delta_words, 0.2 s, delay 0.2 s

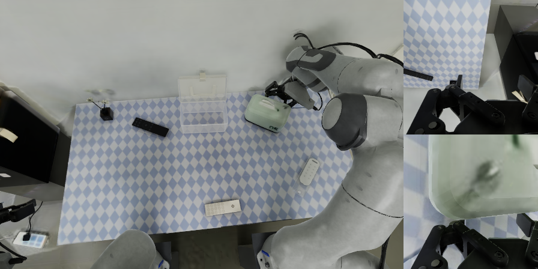R 319 922 573, -48 87 -11, -82 -41 39, 81. L -524 684 92, -6 87 48, -99 0 -12, 88. Camera 950, 0 91 41, 100 0 0

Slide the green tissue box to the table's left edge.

R left 11 up 2 near 24 tipnear 2 ccw 1 tipright 4 open 6 L right 0
